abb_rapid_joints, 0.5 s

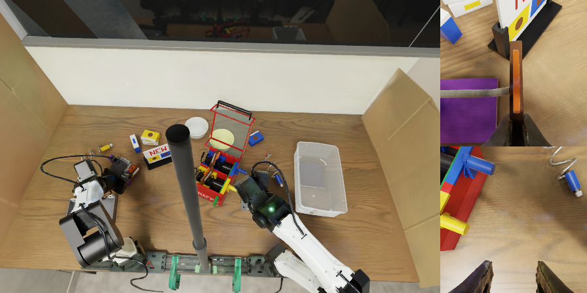R joints 40 54 51 -60 24 37, 212 -165 187, 56 -5 -82, -7 -100 1, 33. L joints 34 82 44 -26 40 55, 309 336 99, 63 -33 -70, -47 -88 -1, 9. Camera -112 -36 1008, 54 0 -84, 3 -100 2
T_ROB_R: MoveAbsJ [40.2,53.7,51.0,-60.1,23.7,37.3], vmax, fine, tool0;
T_ROB_R: g_MoveTo 33.3;
T_ROB_L: MoveAbsJ [34.1,82.2,44.1,-25.6,39.6,54.5], vmax, fine, tool0;
T_ROB_L: g_MoveTo 8.7;

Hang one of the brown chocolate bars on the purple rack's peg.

T_ROB_R: g_MoveTo 34.1;
T_ROB_L: MoveAbsJ [35.0,85.2,45.4,-25.6,39.3,55.6], vmax, fine, tool0;
T_ROB_L: g_MoveTo 0.0;
